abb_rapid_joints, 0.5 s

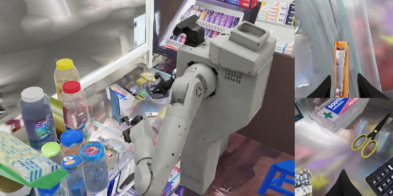R joints -13 -69 52 133 -69 -19 -36, 438 -167 110, 74 34 -58, 42 -91 0, 0. L joints -17 54 -25 -133 75 43 -49, 358 200 20, 50 -13 -85, -25 -97 0, 37. Camera -562 1294 1275, 48 -67 -56, -81 -58 0
T_ROB_R: MoveAbsJ [-13.2,-69.4,52.0,133.4,-68.8,-19.1,-36.0], vmax, fine, tool0;
T_ROB_R: g_MoveTo 0.0;
T_ROB_L: MoveAbsJ [-16.9,53.6,-25.2,-133.2,75.1,43.5,-49.1], vmax, fine, tool0;
T_ROB_L: g_MoveTo 36.6;

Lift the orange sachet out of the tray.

T_ROB_L: MoveAbsJ [-15.5,55.2,-27.2,-132.7,75.6,41.6,-48.9], vmax, fine, tool0;
T_ROB_L: g_MoveTo 0.0;
